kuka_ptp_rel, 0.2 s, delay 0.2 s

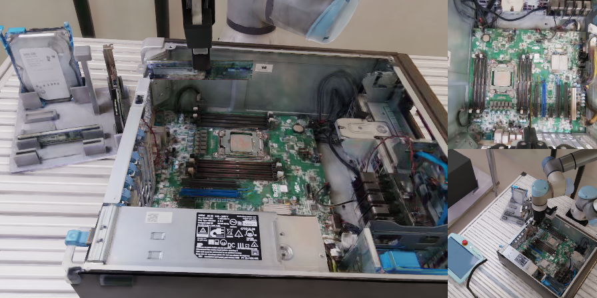R joints 51 -104 117 -102 -87 52, 380 -120 239, 0 5 -100, 100 -4 0, 3. Camera 759 -129 472, -69 9 -72, 6 100 7

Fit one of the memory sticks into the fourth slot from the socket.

PTP_REL {A1 -0.07, A2 0.00, A3 0.02, A4 -0.01, A5 -0.01, A6 -0.12}
GRIP(0.0)
